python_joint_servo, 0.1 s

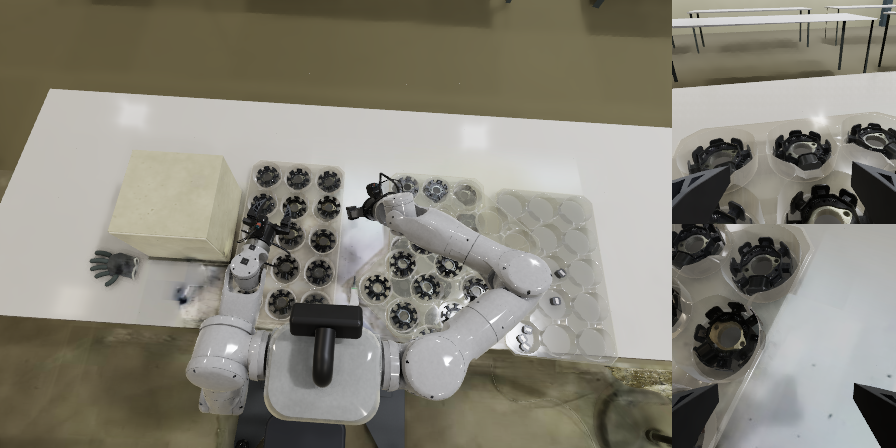R joints -1 -37 -14 -110 123 32 -35, 466 -83 132, 42 35 -84, 42 -89 -16, 80. L joints 113 -80 -92 -124 -8 26 -7, 459 199 127, 95 -17 -28, -18 -98 -1, 80. Camera 1 -10 1201, 35 1 -94, 7 -100 2
right.servo_j([-0.023, -0.647, -0.242, -1.913, 2.139, 0.564, -0.613])
right.gripper.move(0.080)
left.servo_j([1.973, -1.390, -1.609, -2.156, -0.141, 0.452, -0.125])
left.gripper.move(0.080)

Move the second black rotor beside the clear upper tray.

right.servo_j([-0.051, -0.840, -0.257, -1.876, 2.263, 0.567, -0.778])
